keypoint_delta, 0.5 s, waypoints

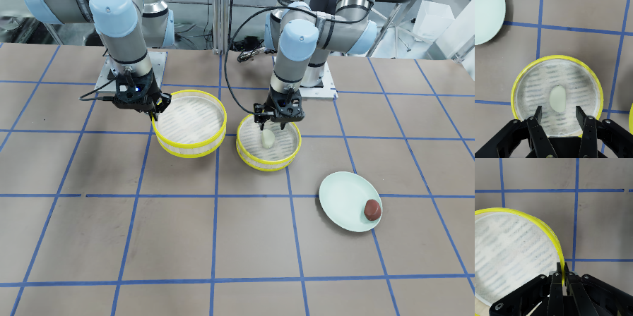R -216 556 453, 0 100 0, -100 0 -3, 8. L 148 596 464, 0 100 0, -99 0 -10, 64. Camera 708, 5 87 50, 100 -6 0

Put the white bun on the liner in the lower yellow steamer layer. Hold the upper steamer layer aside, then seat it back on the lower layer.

R500500500493500500507500501 L500492499505500501496500500
